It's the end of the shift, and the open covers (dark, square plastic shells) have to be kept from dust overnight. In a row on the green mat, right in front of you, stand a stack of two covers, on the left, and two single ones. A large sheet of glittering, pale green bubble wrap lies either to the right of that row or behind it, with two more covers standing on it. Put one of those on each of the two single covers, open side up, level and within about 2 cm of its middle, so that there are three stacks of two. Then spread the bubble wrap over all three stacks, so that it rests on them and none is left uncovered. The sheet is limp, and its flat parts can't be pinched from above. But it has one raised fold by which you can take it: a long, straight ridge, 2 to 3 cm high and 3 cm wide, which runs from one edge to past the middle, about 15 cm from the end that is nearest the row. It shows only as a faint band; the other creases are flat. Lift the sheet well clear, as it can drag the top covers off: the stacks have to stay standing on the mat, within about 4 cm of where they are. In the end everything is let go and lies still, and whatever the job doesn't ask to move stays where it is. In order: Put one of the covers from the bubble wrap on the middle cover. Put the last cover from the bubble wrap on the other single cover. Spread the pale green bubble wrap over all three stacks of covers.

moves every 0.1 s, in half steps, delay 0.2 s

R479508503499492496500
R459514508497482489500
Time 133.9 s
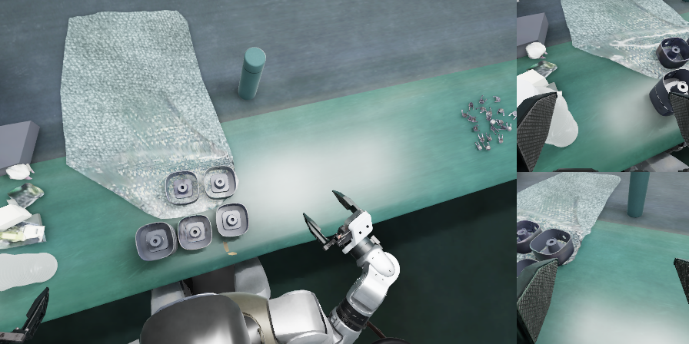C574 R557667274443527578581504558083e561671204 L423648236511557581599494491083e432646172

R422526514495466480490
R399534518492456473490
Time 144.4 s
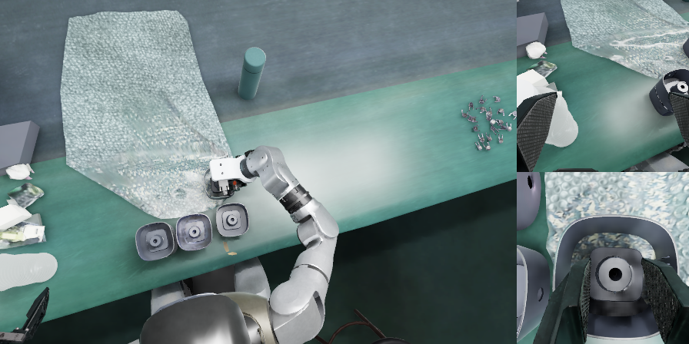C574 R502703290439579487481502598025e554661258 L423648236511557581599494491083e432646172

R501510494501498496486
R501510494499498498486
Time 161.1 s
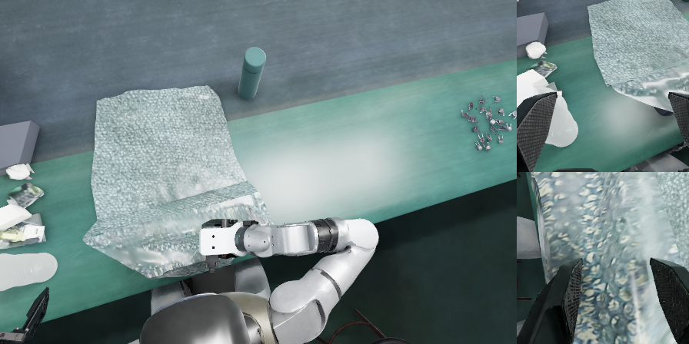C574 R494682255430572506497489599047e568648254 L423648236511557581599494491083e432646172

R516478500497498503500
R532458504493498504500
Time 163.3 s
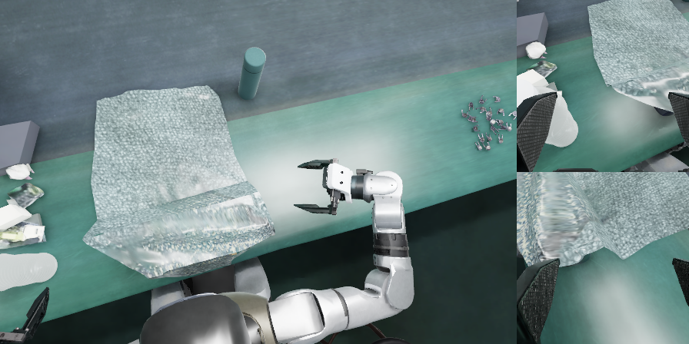C574 R545666282414550512515502599081e580643231 L423648236511557581599494491083e432646172

hold
hold
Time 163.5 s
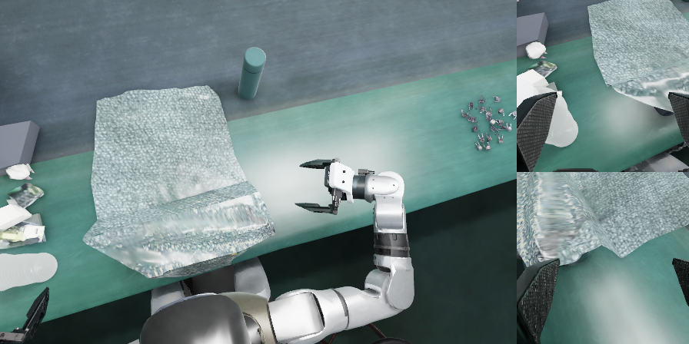C574 R545666283414550513517502599081e580643231 L423648236511557581599494491083e432646172

hold
hold
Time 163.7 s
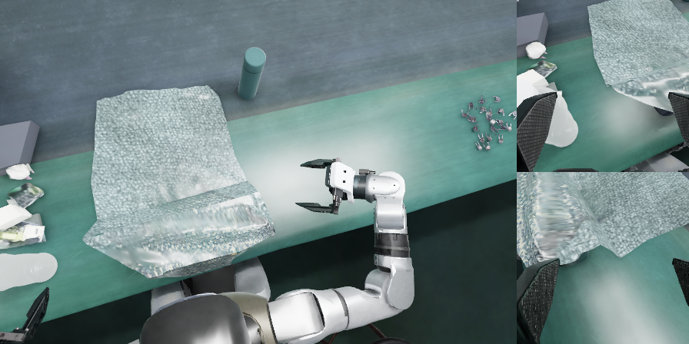C574 R545665283414549514517502599081e580643231 L423648236511557581599494491083e432646172

hold
hold
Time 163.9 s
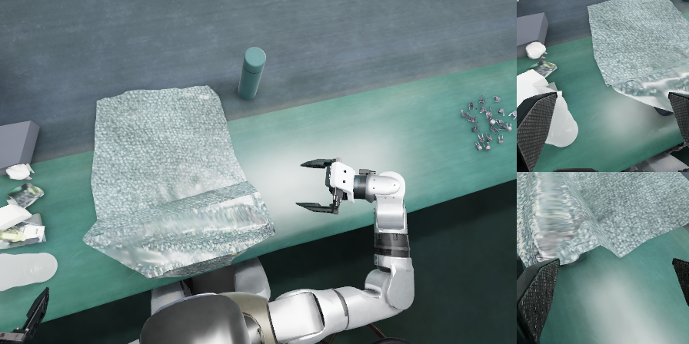C574 R545665283414549514517502599081e580643231 L423648236511557581599494491083e432646172

hold
hold
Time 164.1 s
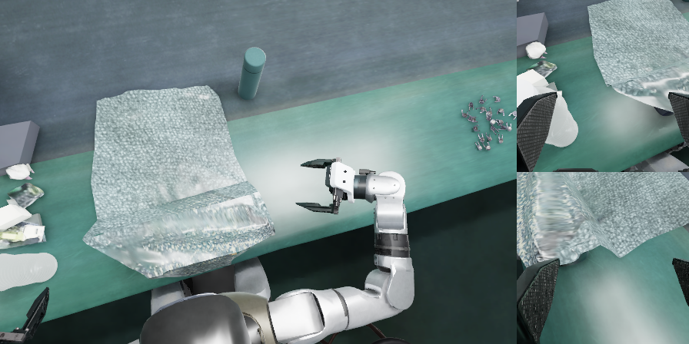C574 R545665283414549514517502599081e580643231 L423648236511557581599494491083e432646172

hold
hold
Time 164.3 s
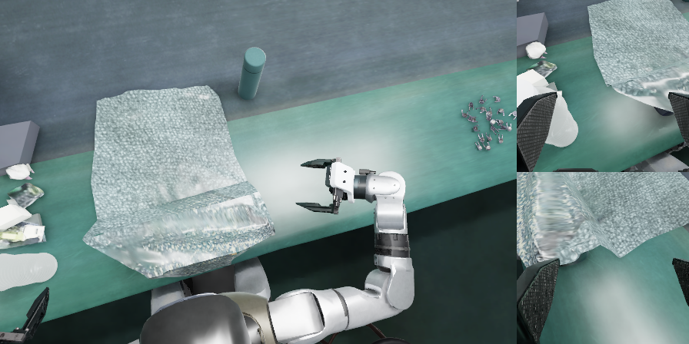C574 R545665283414549514517502599081e580643231 L423648236511557581599494491083e432646172

hold
hold
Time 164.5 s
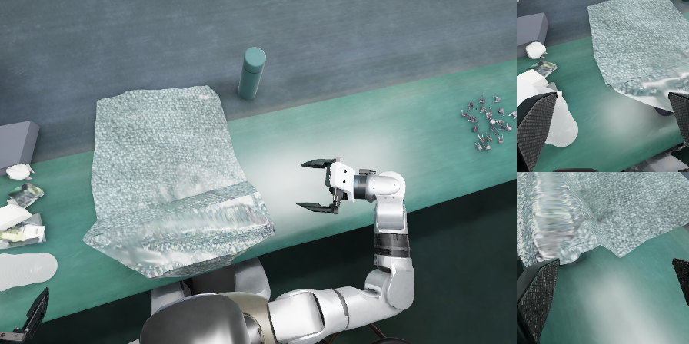C574 R545665283414549514517502599081e580643231 L423648236511557581599494491083e432646172

hold
hold
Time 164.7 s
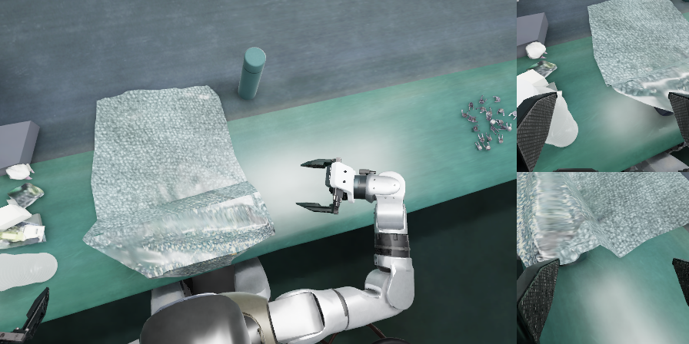C574 R545665283414549514517502599081e580643231 L423648236511557581599494491083e432646172

hold
hold
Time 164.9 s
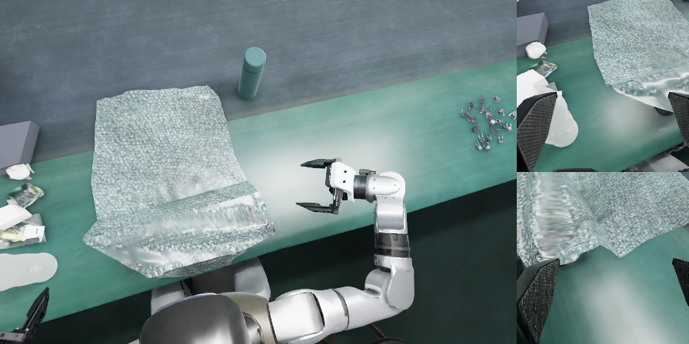C574 R545665283414549514517502599081e580643231 L423648236511557581599494491083e432646172

done
